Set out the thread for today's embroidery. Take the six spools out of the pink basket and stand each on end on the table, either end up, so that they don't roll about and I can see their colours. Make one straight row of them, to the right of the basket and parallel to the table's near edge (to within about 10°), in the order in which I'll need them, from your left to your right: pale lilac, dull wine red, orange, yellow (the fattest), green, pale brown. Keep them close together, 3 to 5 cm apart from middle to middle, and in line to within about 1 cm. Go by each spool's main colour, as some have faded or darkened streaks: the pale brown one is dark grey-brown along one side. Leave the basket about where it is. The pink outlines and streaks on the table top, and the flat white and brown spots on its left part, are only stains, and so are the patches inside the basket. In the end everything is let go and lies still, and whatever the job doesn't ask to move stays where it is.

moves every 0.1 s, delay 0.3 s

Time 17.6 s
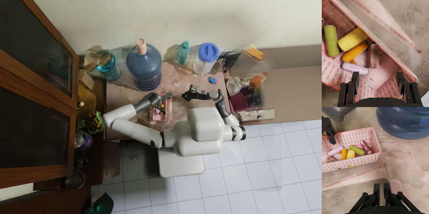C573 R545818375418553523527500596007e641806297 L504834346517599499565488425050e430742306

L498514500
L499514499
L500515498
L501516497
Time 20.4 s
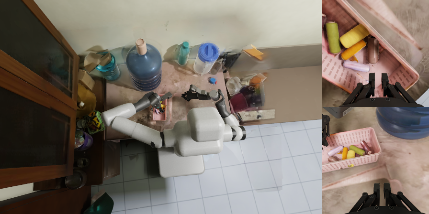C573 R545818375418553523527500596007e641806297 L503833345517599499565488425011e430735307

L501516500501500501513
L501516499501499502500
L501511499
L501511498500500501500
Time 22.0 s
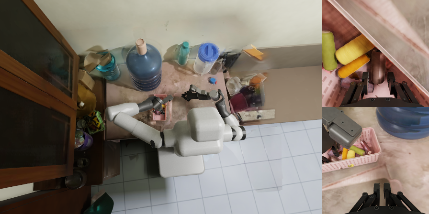C573 R545818375418553523527500596007e641806297 L504847347513599504566494425030e434739315

L500504498
L500505499
L499505499
L499503498500500501480
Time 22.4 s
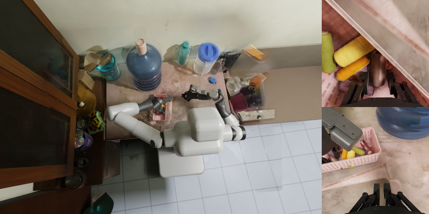C573 R545818375418553523527500596007e641806297 L504849347513599504566494425030e434740315

L500502499500500501480
L501501499499500500487e499505499
L501501499499500500490e498505498
L500501499500500500491
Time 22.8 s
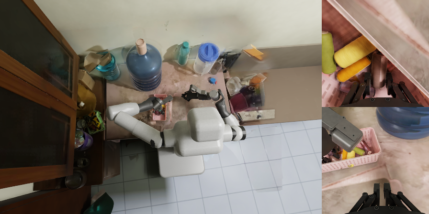C573 R545818375418553523527500596007e641806297 L504850347512599505566495425022e434740316

L500501499500500500491
L498496500
L495491500
L497492502
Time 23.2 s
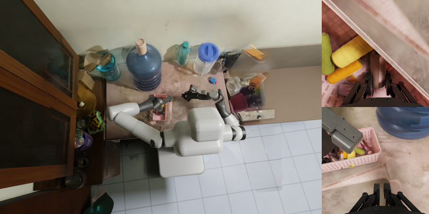C573 R545818375418553523527500596007e641806297 L504850347512599504566495425020e434741315

L499496503
L500498502
hold
hold
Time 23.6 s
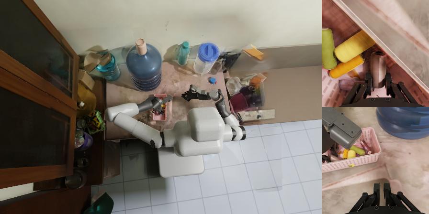C573 R545818375418553523527500596007e641806297 L503848347512599504566494425020e433741314

hold
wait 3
R500500500500500500532 L500494500
R500500500500500500532 L500488500
R500500500500500500521 L500485501
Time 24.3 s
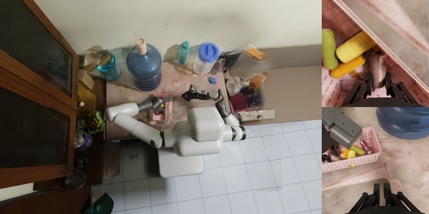C573 R545818375418553523527500596007e641806297 L503848347512599504566495425020e433740314

R500500500500500500505 L500490501
L500490502
L499487501
L499485502
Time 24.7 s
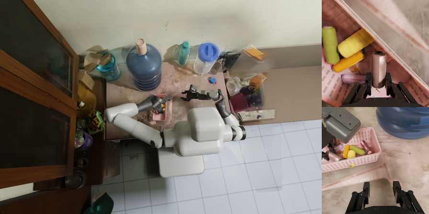C573 R545818375418553523527500596038e641806297 L503843347512599504566495425020e432739312

L500489501e500489498
L500489501e501488499
L499488500
L500486500
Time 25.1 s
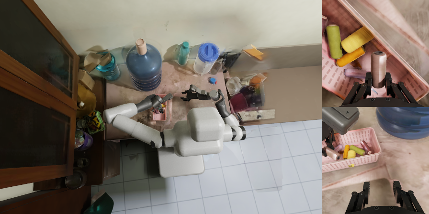C573 R545818375418553523527500596039e641806297 L503838347512599504566494425020e432737310

L500490500
R497500499494501505500 L502493506502499497490
R493500499488501509500 L505493509503498494490
R493501500486502510500 L506492510503497493490
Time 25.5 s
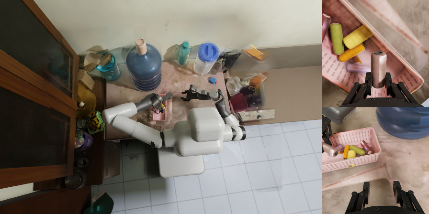C573 R545818375418553523527500596039e640807297 L503834347512599504566494425020e431734309

R494500501486502511500 L506493510503496493490
R494500500486502511500 L506493511503496493490
R494501501486502510500 L505493511503497493490e497499491
R494500500486502511500 L505493511503497493490
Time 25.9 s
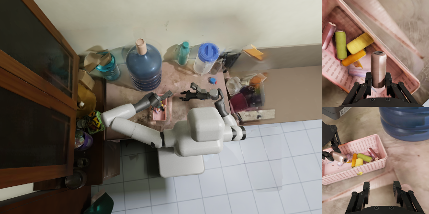C573 R542817374412545516527518595039e636809296 L505831350520598507568492427020e430734305

R494500500486502511500 L504493510503497493490
R494501500486502511500 L504493510503497493490
R493500500486502511500 L505493511503496493490
R494500500486502511500 L505493511503496493490
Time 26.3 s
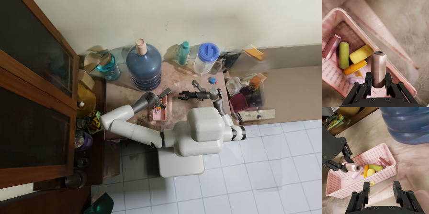C573 R539817374406533510524541588039e630811295 L508827354530595512569487429020e428735302

R494500500486502511500e493502498 L505493510503497493490
R494501500486502510500e494501498 L505494510502497494490
R493503499486501509500 L505494510502497494490
R493501499486501510500 L505494509503497493490
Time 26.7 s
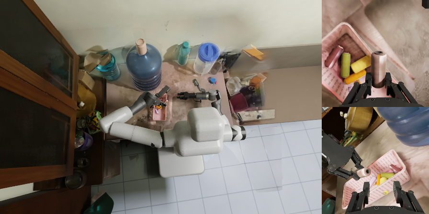C573 R536816374402518508517561577039e624813294 L510824358539590518571483432020e427736298

R495500500487502510500 L504495509503497494490
R497501500491502507500 L503497506501498496490
R486486499491501508500e491501498 L508485514501498495490
R474471499488501510500e481502498 L513472523502497493490
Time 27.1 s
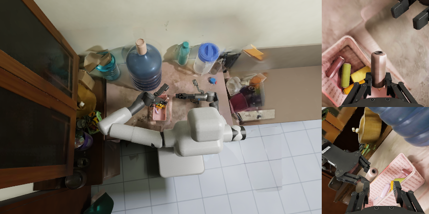C573 R533816373400505507509577563039e620813293 L512821362546585523572479434020e426737296

R480480497493500506500 L509479518503499496490
R494492499 L503494507
hold
hold
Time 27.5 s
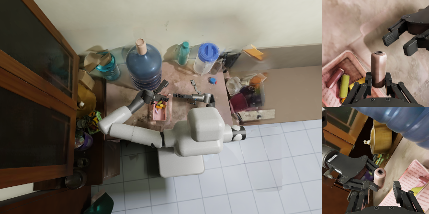C573 R527810373401494509500586551039e615814291 L516814368552581526572474436020e427736297

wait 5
R491500502e493500502
R475501506498501501500e481500505
R469499507e478500507
R482497503e488500504
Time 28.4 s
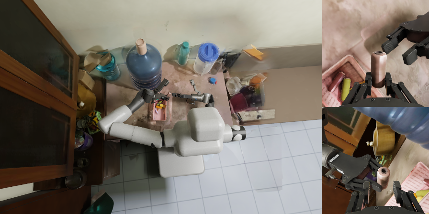C573 R526809373401494510499586550039e612814291 L516813369552581527572475435020e427736297

R495498501
hold
hold
hold
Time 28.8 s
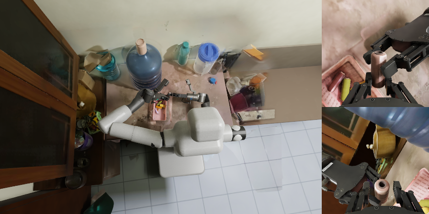C573 R517809375401493511499587549039e607814293 L516813369552581527572475435020e427736297

R500500501500500501472
R500499501500500501472
R500499500500500500482
R500499500500500500491
R500500500500500500491
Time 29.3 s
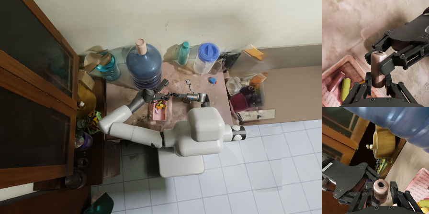C573 R517810375401492511498587549025e607814293 L516813369552581527572475435020e427736297

R500500500500500500491
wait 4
L500500500500500500521
L500500500500500500521
L500500500500500500515
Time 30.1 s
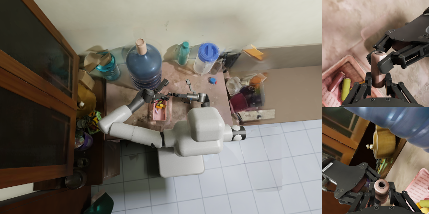C573 R517810375401492511499587549021e607814293 L516813369552581527572475435020e427736297

hold
hold
hold
hold
